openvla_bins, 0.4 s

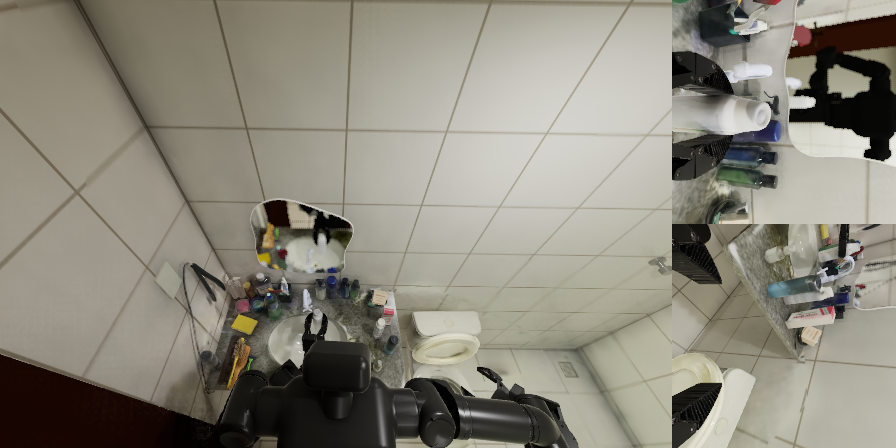R 528 615 1055, -56 -23 80, 79 -45 42, 105. L -83 417 1178, 10 -57 82, 99 8 -6, 43. Camera 1309, 1 -68 -73

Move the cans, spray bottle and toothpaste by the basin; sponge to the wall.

128 128 128 128 128 128 255 171 127 138 128 154 156 0
